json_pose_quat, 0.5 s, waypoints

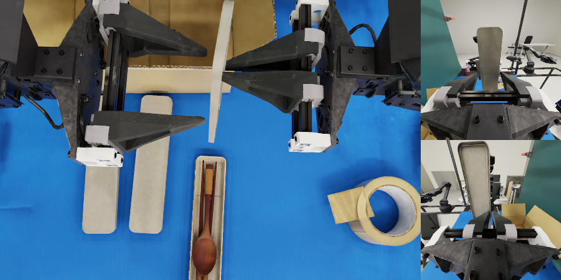R 14 -15 320, 4 100 -1, 100 -4 0, 2. L -12 23 351, -3 -100 0, -100 3 0, 60. Camera -135 12 681, 21 -2 -98, 1 -100 2
{"right": {"position": [0.014, -0.015, 0.320], "rotation": [0.489, -0.509, -0.494, -0.508], "gripper": 0.002}, "left": {"position": [-0.012, 0.023, 0.351], "rotation": [0.506, 0.491, -0.507, 0.496], "gripper": 0.060}}

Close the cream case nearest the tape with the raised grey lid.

{"right": {"gripper": 0.000}, "left": {"position": [-0.012, 0.003, 0.351], "rotation": [0.506, 0.492, -0.508, 0.494], "gripper": 0.061}}
